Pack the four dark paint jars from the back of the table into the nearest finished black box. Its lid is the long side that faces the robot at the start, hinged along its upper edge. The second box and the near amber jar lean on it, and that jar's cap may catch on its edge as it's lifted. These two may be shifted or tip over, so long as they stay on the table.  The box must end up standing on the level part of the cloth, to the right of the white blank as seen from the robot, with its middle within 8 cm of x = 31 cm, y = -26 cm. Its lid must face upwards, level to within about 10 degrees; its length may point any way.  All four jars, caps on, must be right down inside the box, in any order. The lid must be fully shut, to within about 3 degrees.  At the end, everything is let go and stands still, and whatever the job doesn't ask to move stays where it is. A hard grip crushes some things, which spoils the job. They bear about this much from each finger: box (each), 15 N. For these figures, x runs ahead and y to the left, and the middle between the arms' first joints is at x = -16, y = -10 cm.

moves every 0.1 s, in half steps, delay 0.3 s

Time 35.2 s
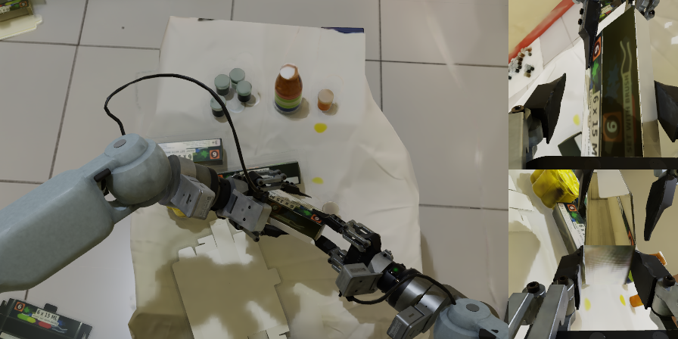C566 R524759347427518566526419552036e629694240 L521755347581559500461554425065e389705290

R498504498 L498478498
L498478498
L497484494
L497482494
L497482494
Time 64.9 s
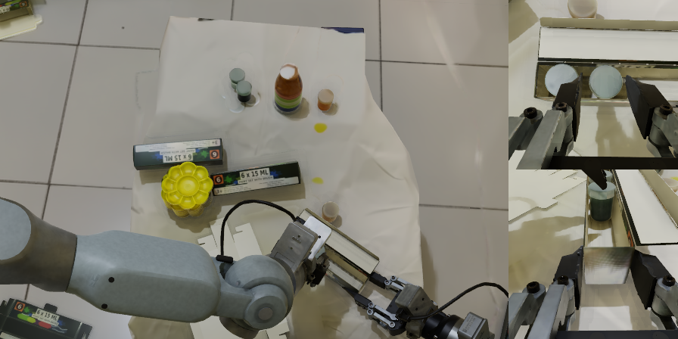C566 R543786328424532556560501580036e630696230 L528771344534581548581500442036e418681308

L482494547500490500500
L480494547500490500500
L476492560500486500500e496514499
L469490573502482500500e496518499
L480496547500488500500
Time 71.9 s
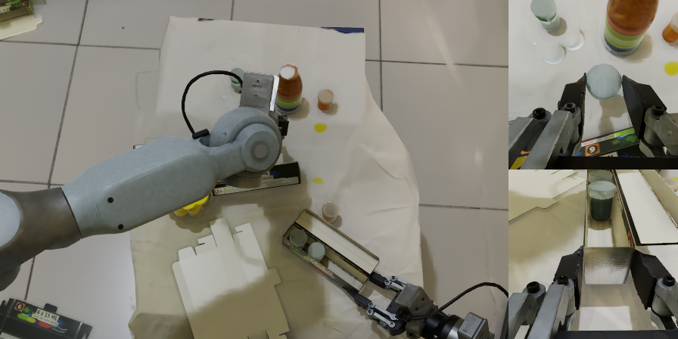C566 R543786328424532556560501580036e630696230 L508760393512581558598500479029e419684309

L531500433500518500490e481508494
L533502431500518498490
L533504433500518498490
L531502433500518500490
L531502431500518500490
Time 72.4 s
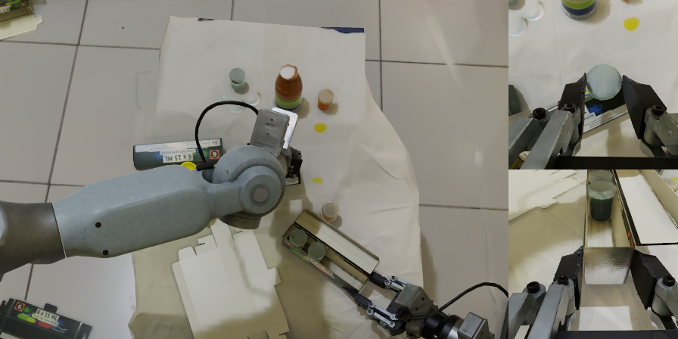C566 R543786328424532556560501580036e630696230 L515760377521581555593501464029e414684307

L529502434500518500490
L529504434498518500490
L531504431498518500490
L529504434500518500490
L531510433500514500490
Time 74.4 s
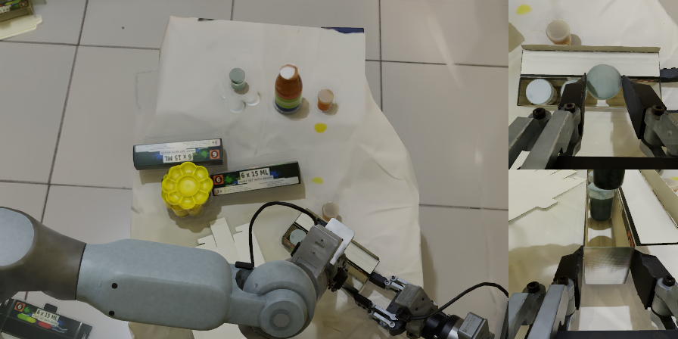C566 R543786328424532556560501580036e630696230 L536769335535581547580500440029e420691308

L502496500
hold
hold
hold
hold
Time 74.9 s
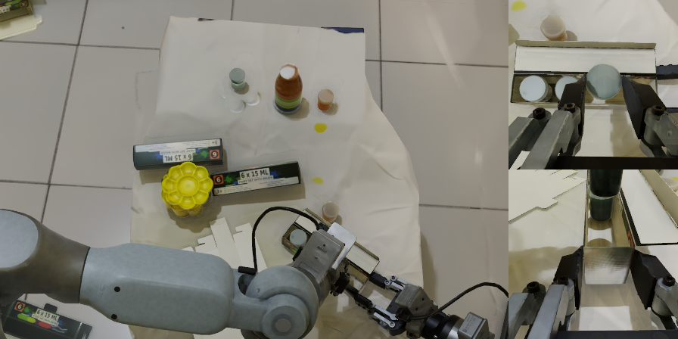C566 R543786328424532556560501580036e630696230 L537769334535581547580500440029e421693308

L500508500
L500516500
L500514500
L498514500
L500518502
L500516500
L498516500e497522494
L498518502e495524495
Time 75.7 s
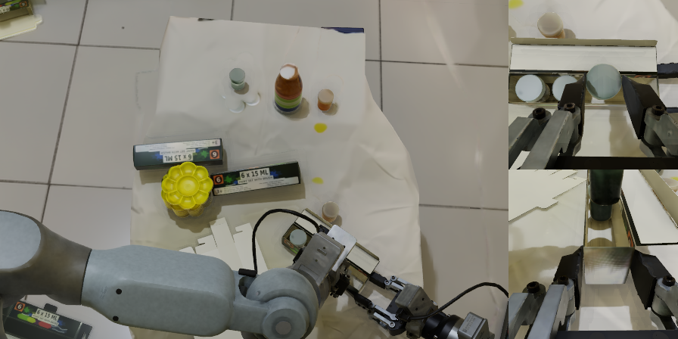C566 R543786328424532556560501580036e630696230 L537772334536581547579500439029e421695308

L496522503
L499520504
L498516502
L498514500
L498512502
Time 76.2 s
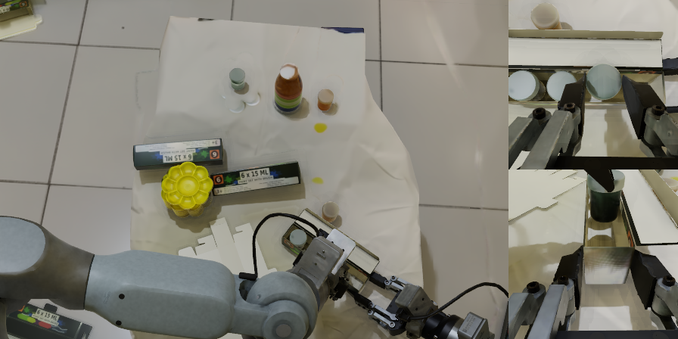C566 R543786328424532556560501580036e630696230 L537776334536581547580500439029e421698307

L498516500
L498516500e495522495
L498516500e495524493
L498516500
L496514501
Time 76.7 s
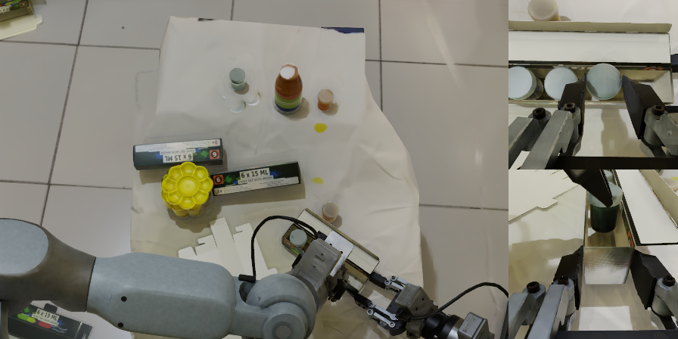C566 R543786328424532556560501580036e630696230 L537779334536581547579501439029e421700307

L496512499
L496510499
L496506499
L496506499
L496506499
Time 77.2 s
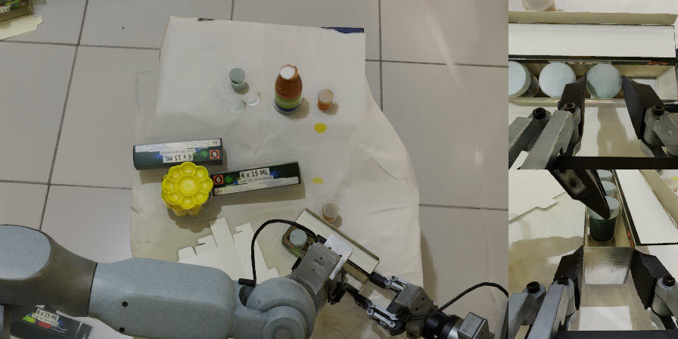C566 R543786328424532556560501580036e630696230 L537781334536581547580500439029e421703306

L496506499
L496506499
L496506501
L496506499
L500500502500500500514
L503496504500500500507
L503492504
L504484503
L500446514
L495412523
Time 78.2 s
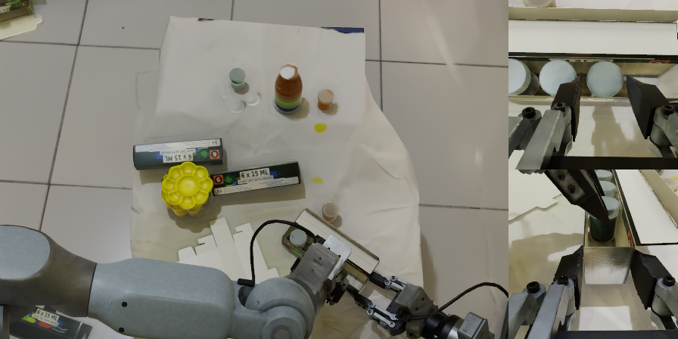C566 R543786328424532556560501580036e630696230 L537782334535581547580500439037e420702306

L487428550e474474499
L478468563e469486494
L469492569
L471486570
L471486572
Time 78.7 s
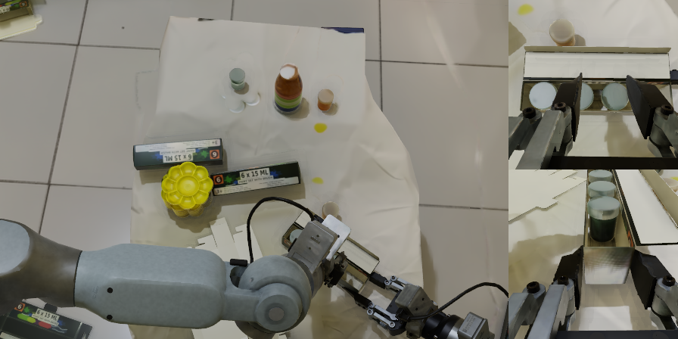C566 R543786328424532556560501580036e630696230 L533771341536581546579500439036e416697306

L471486572
L469486573e484458502
L469484573e488452504
L467486573502500500500
L467490571
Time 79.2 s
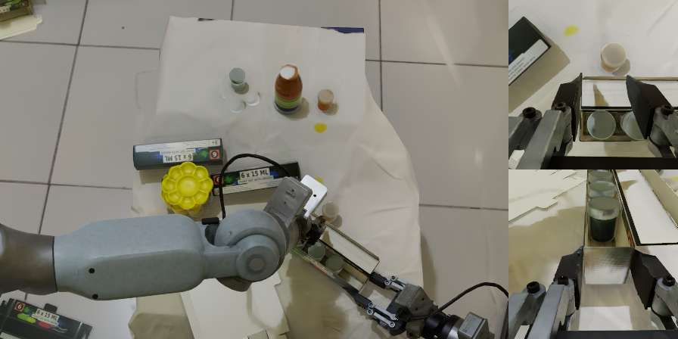C566 R543786328424532556560501580036e630696230 L526770357536581546579499439036e411693305

L467488573
L469486573e503458504
L467488573e507452505
L466486575
L467488571
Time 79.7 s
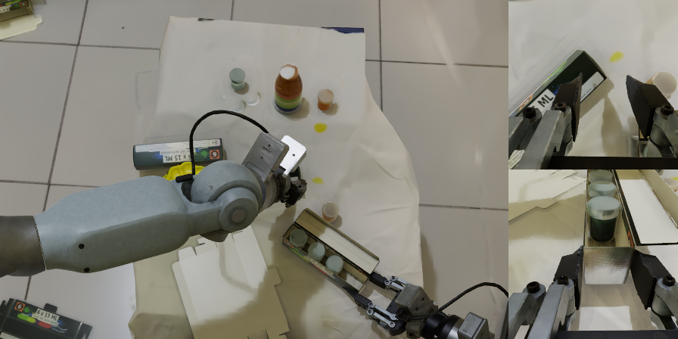C566 R543786328424532556560501580036e630696230 L518769373537581545579499438036e408687305

L469488571
L471486572e519464508
L469486571502500502500e523458509
L468484575
L465488573
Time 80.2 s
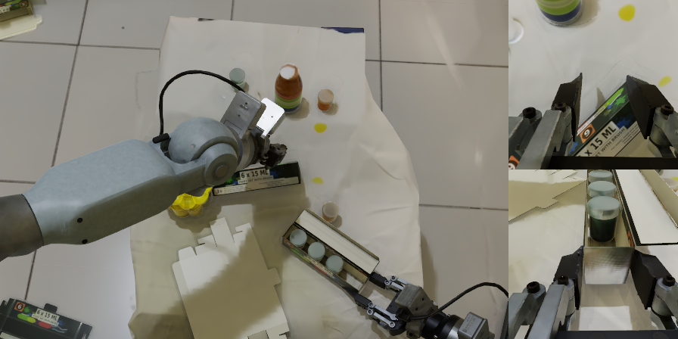C566 R543786328424532556560501580036e630696230 L510768389537581545579499438036e410680306

L467488571
L467488571e531480508
L469488571e538478509
L467484571
L476484550
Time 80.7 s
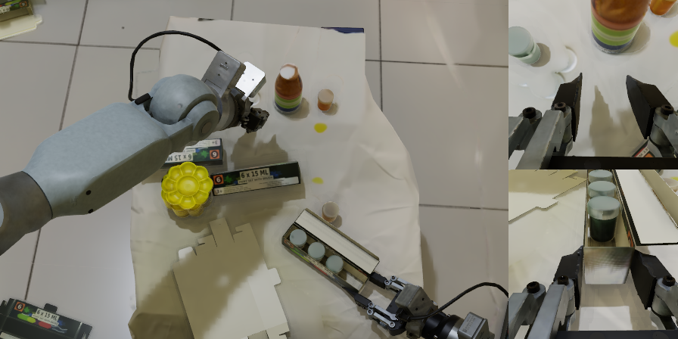C566 R543786328424532556560501580036e630696230 L502767406537581545578499438036e416676308

L483490537
L490494532
L488492534e529492504
L488492530e527490504
L489488526
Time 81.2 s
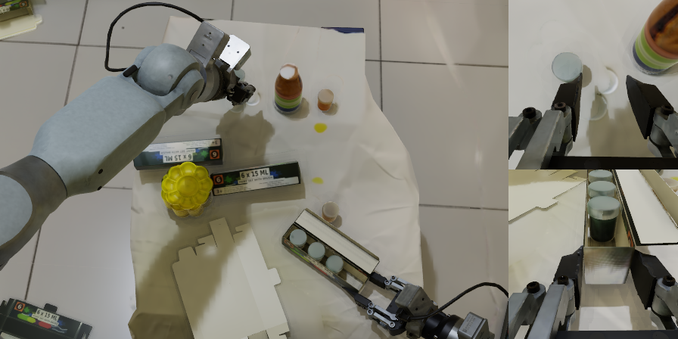C566 R543786328424532556560501580036e630696230 L497765417536581546578500438036e423675310

L493488521
L496492519
L498496516
L496494517
L496492515
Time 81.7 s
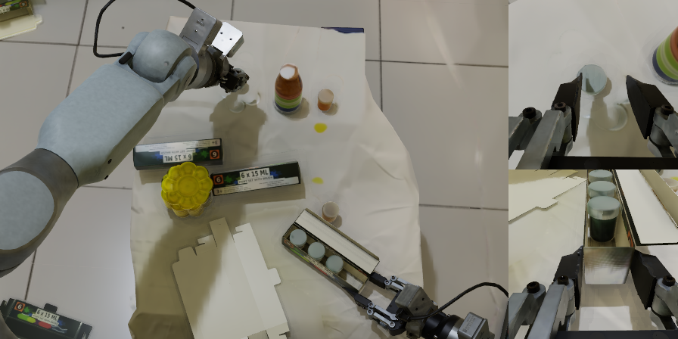C566 R543786328424532556560501580036e630696230 L494764422536581546579500438036e427675310

L499494508
L503496504e508490501
L506496501e508490501
L504492503
L504490503
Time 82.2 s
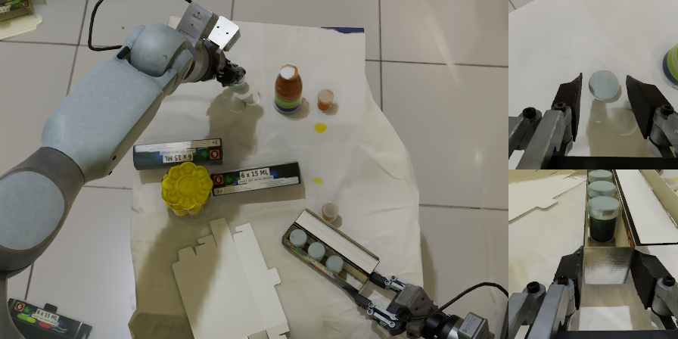C566 R543786328424532556560501580036e630696230 L493765424536581546579500439036e430675311

L504490503
L504492503
L502496502
hold
hold
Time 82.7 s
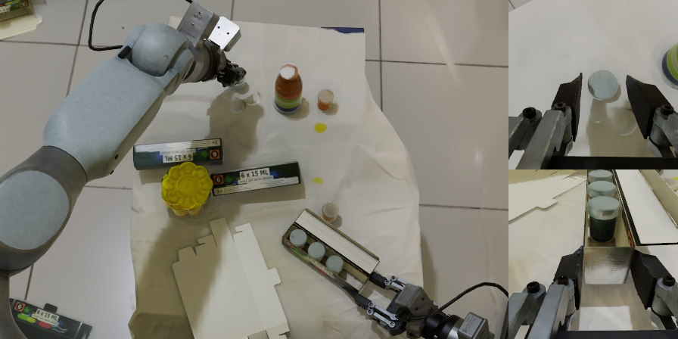C566 R543786328424532556560501580036e630696230 L493764425536581546579500438036e430675311

hold
L502510500500502498506
L502518500500502498506
L496526499500500502505
L498522498
L500514498
L500514498
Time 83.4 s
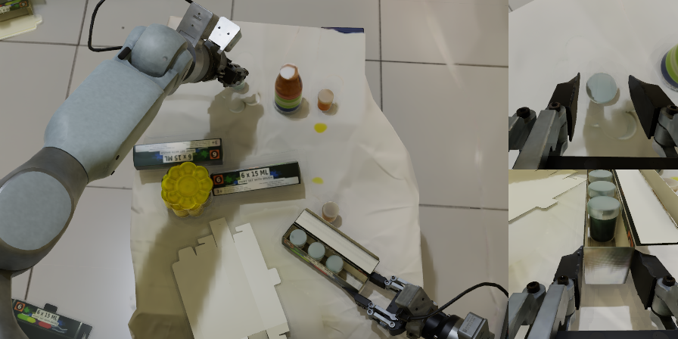C566 R543786328424532556560501580036e630696230 L494766425537580546578500438041e431676311

L496516501
L496520501
L498516498
L498508498
L498504500
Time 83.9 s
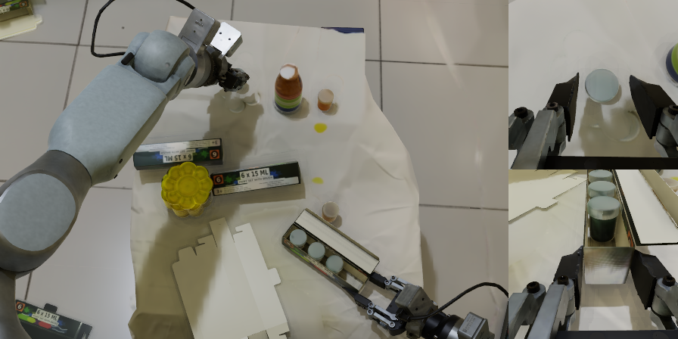C566 R543786328424532556560501580036e630696230 L494769425537581547578500438042e432678311

L498504500
L498504498
L498504498
hold
hold
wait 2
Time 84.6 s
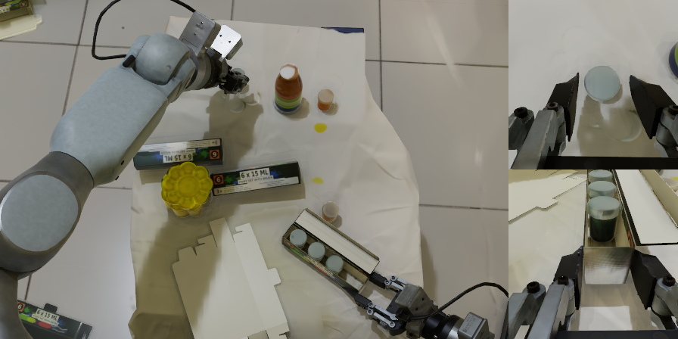C566 R543786328424532556560501580036e630696230 L494770425537581546578500438042e432679311

hold
L500500500500500500473
L500500500500500500473
L500500500500500500481
L500500500500500500487
L500500500500500500487
L500500500500500500487
L500472500
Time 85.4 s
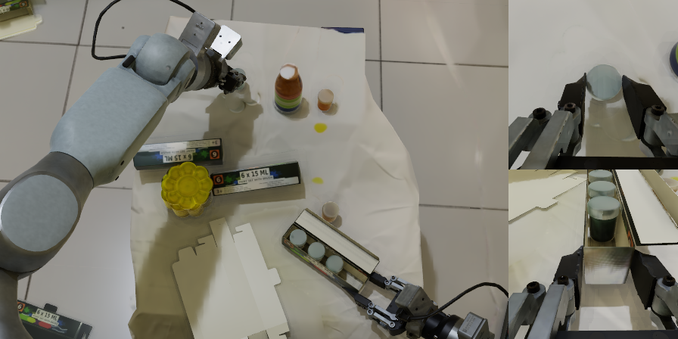C566 R543786328424532556560501580036e630696230 L494770425537581546578500438029e431677311

L500444500
L515438480
L530452456
L537476445
L542490438
L540498434
L547502425
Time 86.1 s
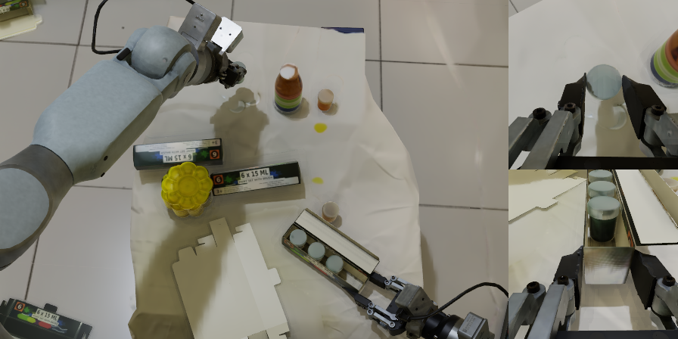C566 R543786328424532556560501580036e630696230 L496759419536581547579501438029e425669309

L534500451
L530500454498502498490e497474494
L531498445e495470493
L539500430
L528502452
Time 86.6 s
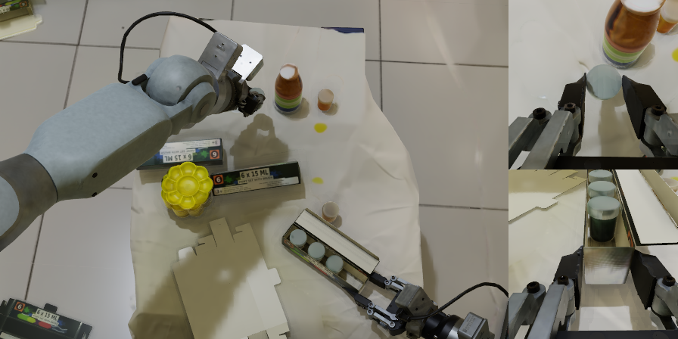C566 R543786328424532556560501580036e630696230 L503760406536581547579500439029e420665308

L528500454
L529496448
L543500428
L530500452
L526500454500500498490
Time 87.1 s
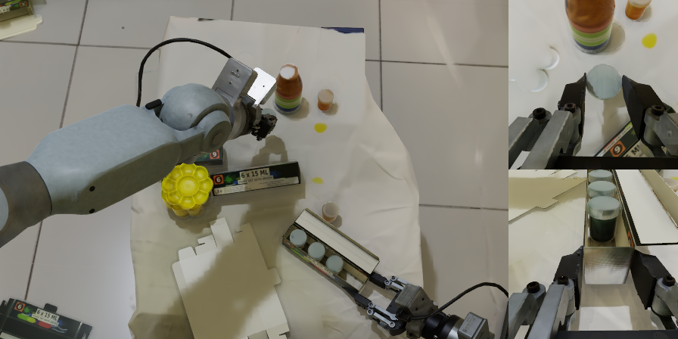C566 R543786328424532556560501580036e630696230 L510760393536581547579501439029e418661307

L529496448
L543500428e504490499
L530498454
L528498452
L531498445
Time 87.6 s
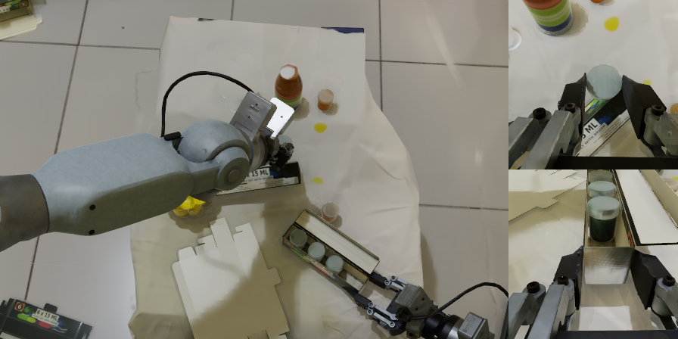C566 R543786328424532556560501580036e630696230 L517761380536580547580500440029e417660306

L543500428
L528500452
L526498454e499518504
L531498445e501524506
L543504426
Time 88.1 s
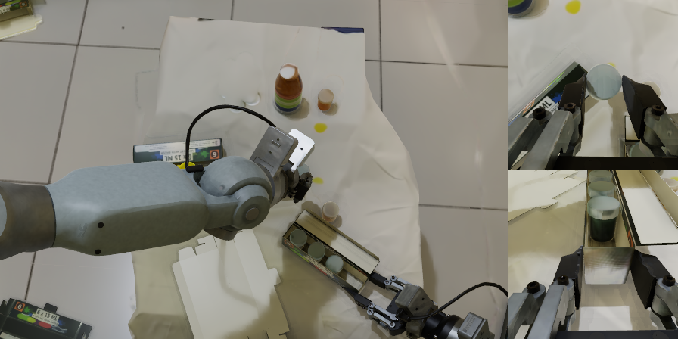C566 R543786328424532556560501580036e630696230 L523761367536581547579500439029e419659306

L528502452
L526500454
L531500445
L542502424498502498490e515534510
L526502452e503536508
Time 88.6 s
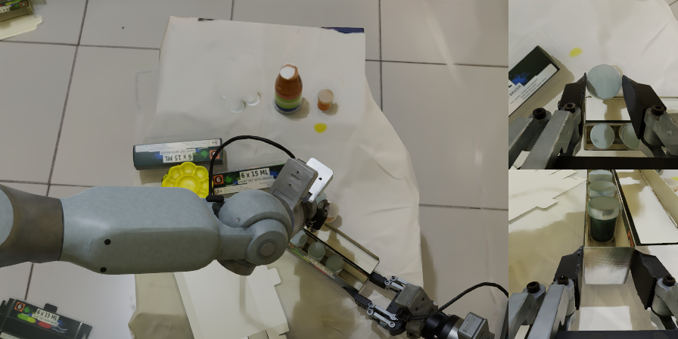C566 R543786328424532556560501580036e630696230 L529761357535580548580500440029e421663308

L526508454
L529510448
L537516430
L524510454e513538506
L520510467e507546505
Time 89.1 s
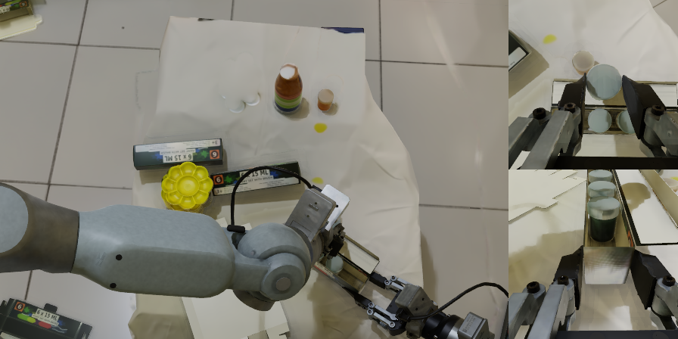C566 R543786328424532556560501580036e630696230 L536763343536580547580500440029e424668309

L518514469
L520512467
L517508474
L513508478e506532501
L510508483e502538502
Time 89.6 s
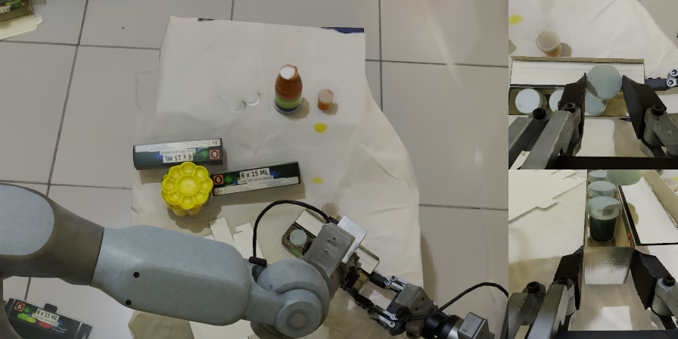C566 R543786328424532556560501580036e630696230 L541767334536581547580499440029e429675311

L510506483
L508502487
L510504485
L510504485e504530499
L507502489e500526500
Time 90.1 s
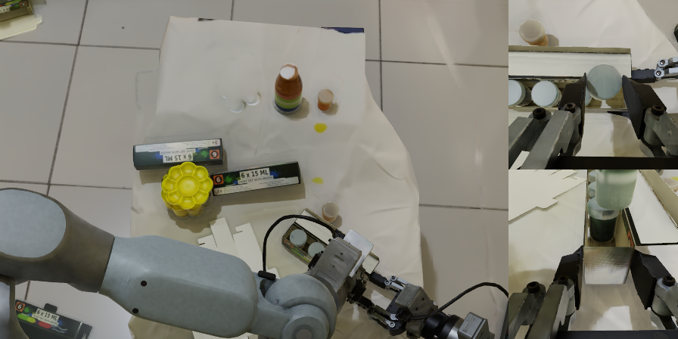C566 R543786328424532556560501580036e630696230 L543768331536581547580499440029e430681311

L505500491
hold
hold
hold
hold
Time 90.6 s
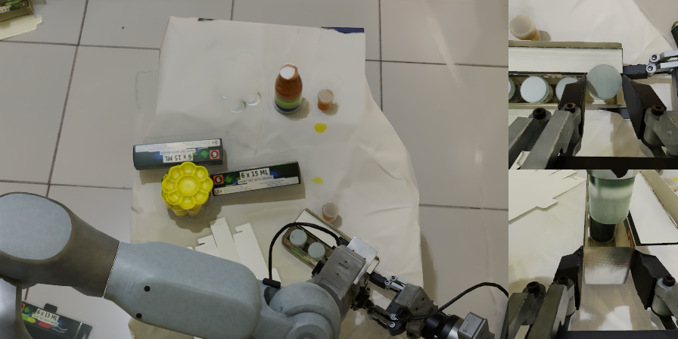C566 R543786328424532556560501580036e630696230 L545769329537581547579499439029e431684311

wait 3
L500508500
L498516500
L498516500
L498516500e496530497
L500518502e496538497
L498522500
L498518502
L498520502
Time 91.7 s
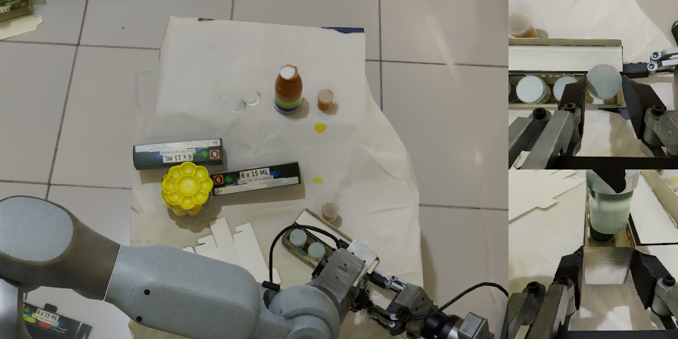C566 R543786328424532556560501580036e630696230 L545773328537581547579499439029e431688310

L498524500e497534494
L500520500e495536495
L498518500
L499512504
L498514502
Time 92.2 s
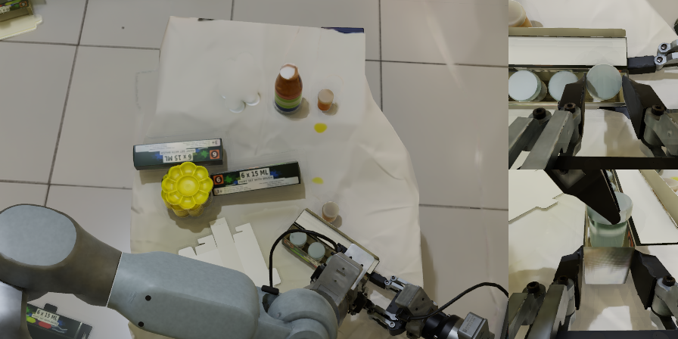C566 R543786328424532556560501580036e630696230 L544777328537581546579499439029e430694310

L498516500e497526494
L498516500e495532493
L497518496
L496514499
L496510499
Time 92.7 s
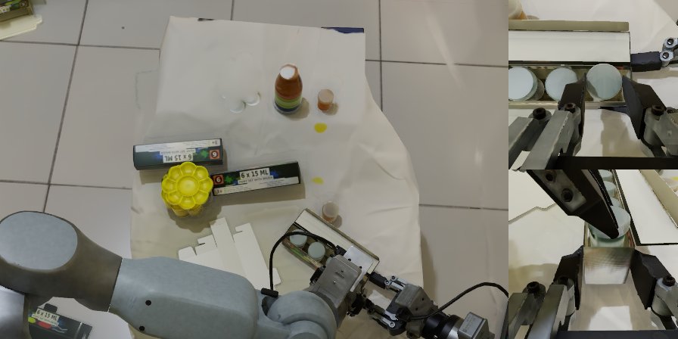C566 R543786328424532556560501580036e630696230 L544780328537580547579499439029e430698309

L496508499
L496506499
L498506498
L498506498
L498504498
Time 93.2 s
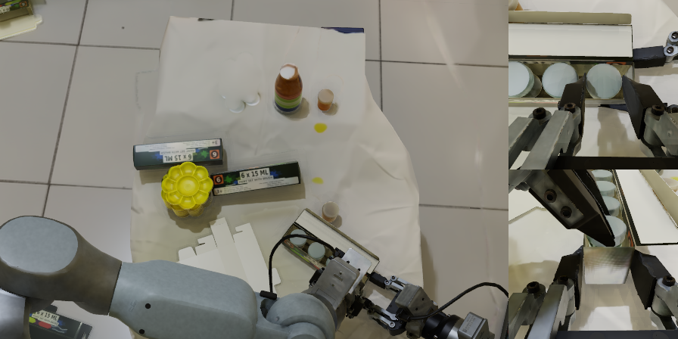C566 R543786328424532556560501580036e630696230 L544781328537580547579499439029e429700308

L498504498
L498504498
R500500500500500500540 L500500500500500500514
R500500500500500500540 L503496504500500500507
R500500500500500500540 L503492504
R500500500500500500529 L505484505
R496500503502500502517 L497454506e488502498
R493500505504498501508 L491428509e475494497
R491502505 L491424509
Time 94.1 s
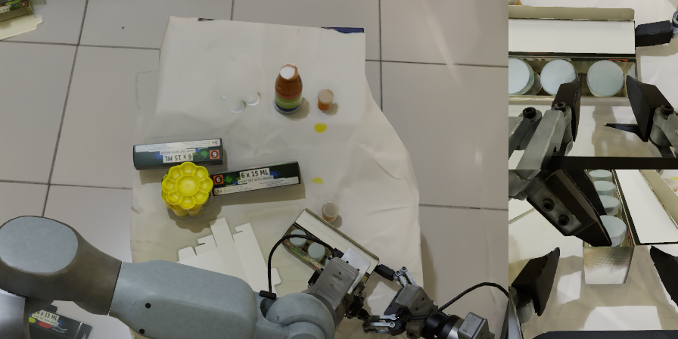C566 R543786328424532556560501580084e630696231 L544782328536581546579499439036e428700308

R494500503 L474440516
R498496502 L453454524
R498492500 L443460526
R498484500 L447460523e437484484
R498478500 L447460523e439484482
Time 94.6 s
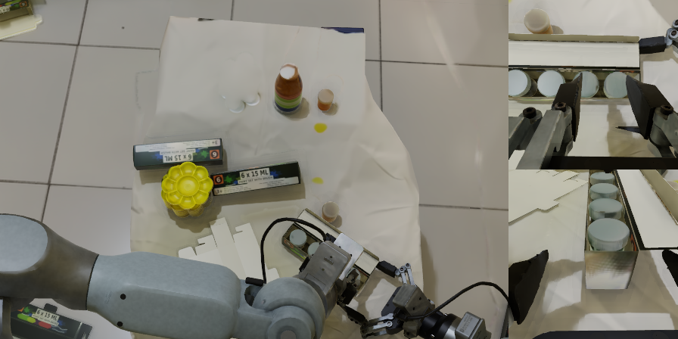C566 R541786328423531556559500581092e630696231 L536769332536581546580499439036e419696307

R498476500e504496481 L445460526
R498474502e504496481 L445458526
R498472500 L445458526
R498472500 L447460525
R494470497 L472472516
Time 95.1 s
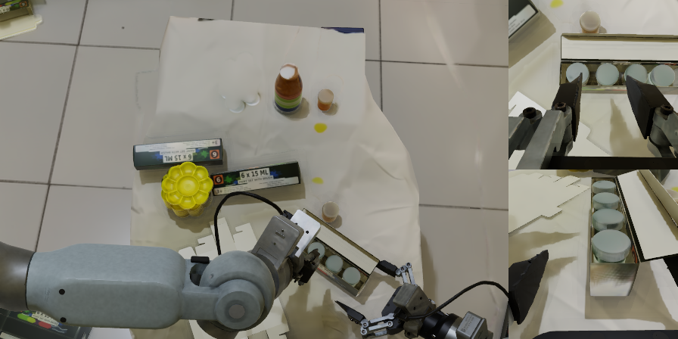C566 R541782328423531556559500581092e631695228 L520761338536581546580499439036e403691302

R489468493 L495484507e496468501
R486470488 L506490499e507464507
R484474484 L504490503
R481482480 L506492501
R481490478 L506492501
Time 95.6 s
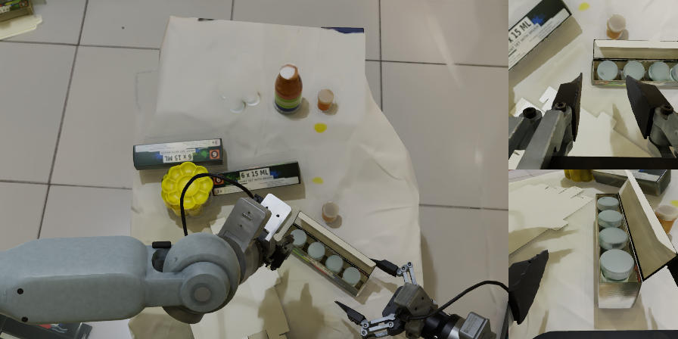C566 R540776325423531556559501581092e632692225 L512757341536581547580499440036e395685299

R483502478 L502494502e507474505
R485506480 L502496500e507470505
R488506485
R490506489
R492508489
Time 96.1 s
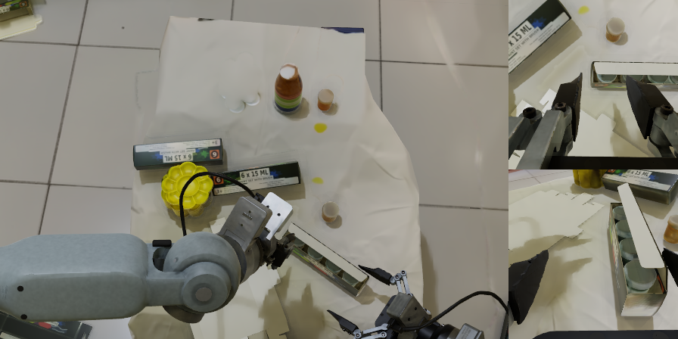C566 R536775321423531556559500581092e632690223 L513756341537580547579499439036e396682299

R490510489
R493506493 Le506474503
R495506495 Le506472503
R496508497
R496508497
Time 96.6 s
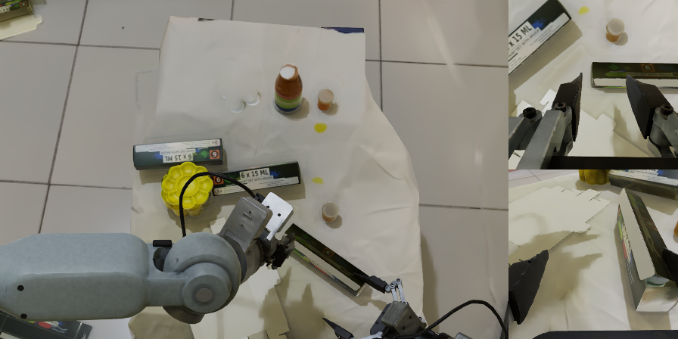C566 R534776319423531556559500581092e632691223 L513756341537580547579499439036e396680299

R500504498
hold
hold
hold
R500506502
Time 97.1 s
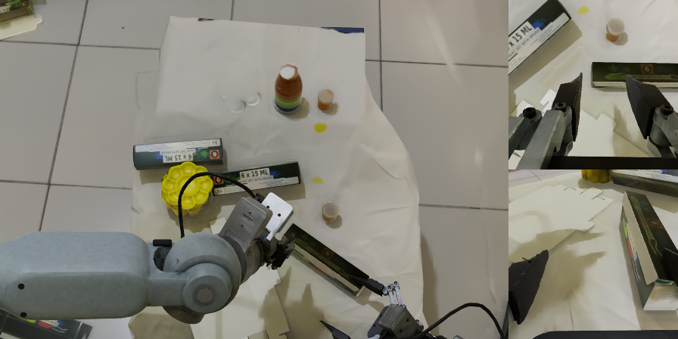C566 R534777318423531556559500581092e632691224 L513756341537580547579499439036e396677300

R500510502
R500510500
R500508500
R500506500
R500508500
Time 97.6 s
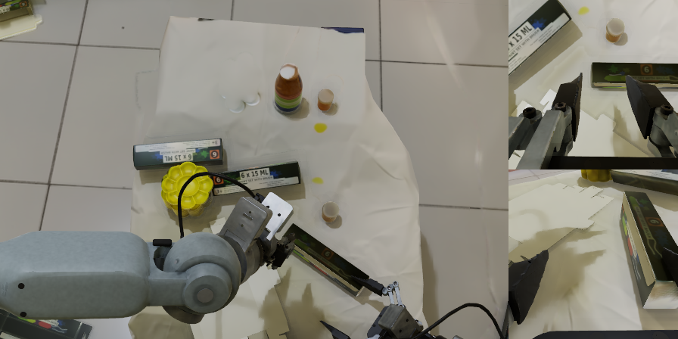C566 R534779318423531556559500581092e632692224 L513756341537580547579499439036e396677300

R500510498
R502510498
R502512498
R502514498
R500500500500500500500
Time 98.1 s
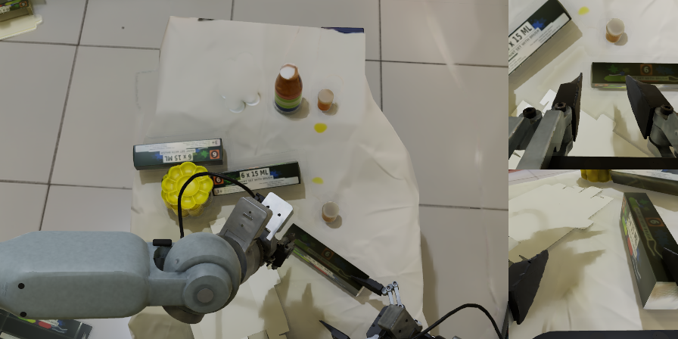C566 R534779318423530556559500581092e632693225 L513756341537580547579499439036e396677300

hold
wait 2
R513476488
R523448477498502498500
R536442467
R539444458
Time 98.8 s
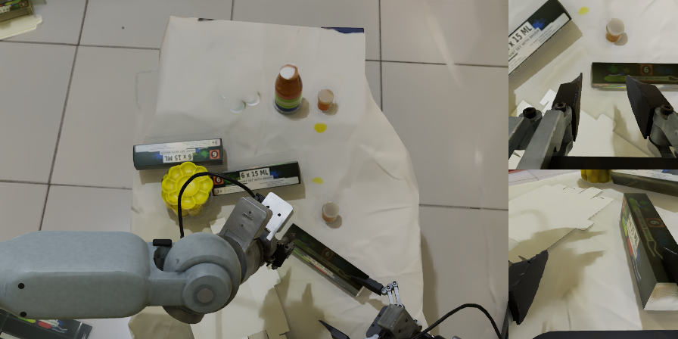C566 R534778317423530556559500581093e632690222 L513756341537580547579499439036e396677300

R527470474
R507490493
R496496499
R496496501
R496496501
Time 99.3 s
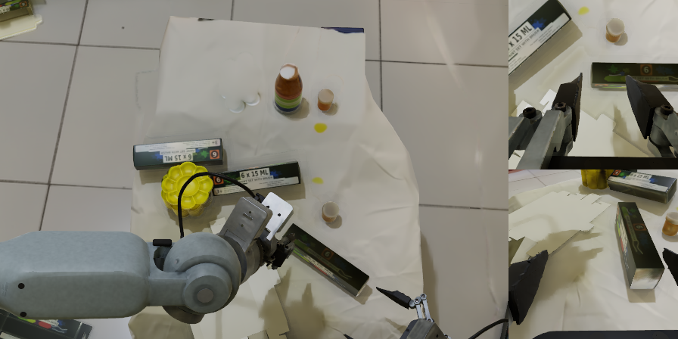C566 R542769311424531557560500580093e633680213 L513756341537580547579499439036e396677300

R498498500
hold
hold
hold
hold
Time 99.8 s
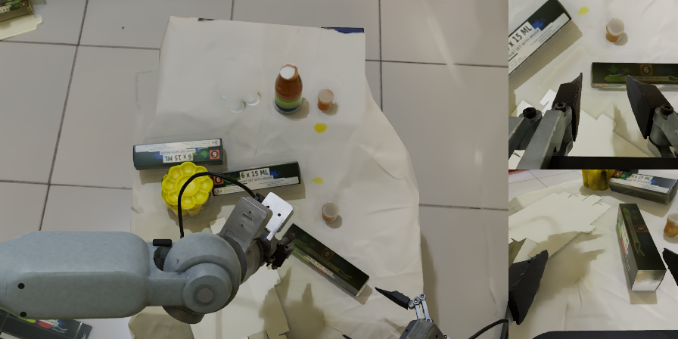C566 R542768311424531557560500580093e633680213 L513756341537580547579499439036e396677300

hold
hold
hold
hold
hold
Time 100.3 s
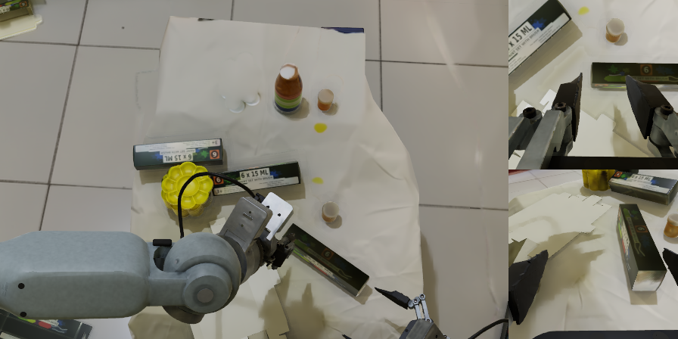C566 R542768311424531557560500580093e633680213 L513756341537580547579499439036e396677300

hold
hold
hold
